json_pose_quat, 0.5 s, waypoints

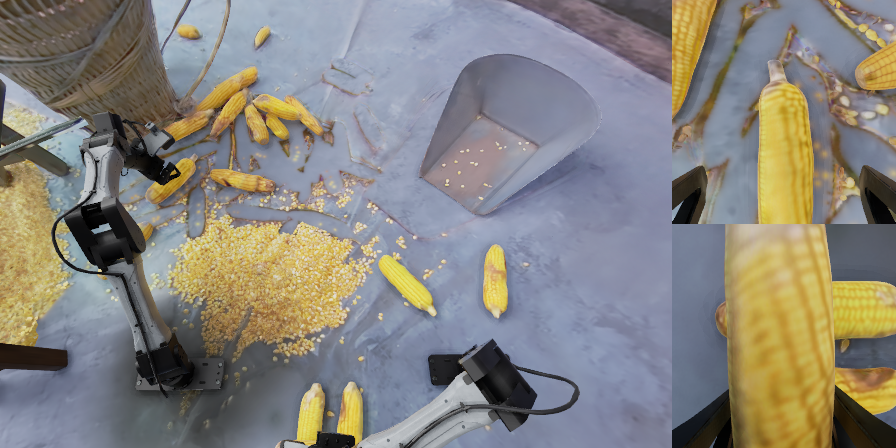R -170 1 99, 9 18 -98, 99 -12 7, 53. L 568 480 99, 52 -21 -83, -58 -80 -15, 97. Camera -114 -7 930, 50 -2 -87, -2 -100 1
{"right": {"position": [-0.170, 0.001, 0.099], "rotation": [0.036, -0.744, -0.661, -0.093], "gripper": 0.053}, "left": {"position": [0.568, 0.480, 0.099], "rotation": [0.016, 0.903, -0.314, 0.292], "gripper": 0.097}}

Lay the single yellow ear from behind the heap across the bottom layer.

{"right": {"position": [-0.170, -0.002, 0.072], "rotation": [0.045, -0.745, -0.660, -0.082], "gripper": 0.012}, "left": {"position": [0.571, 0.486, 0.041], "rotation": [0.025, 0.912, -0.308, 0.270], "gripper": 0.098}}
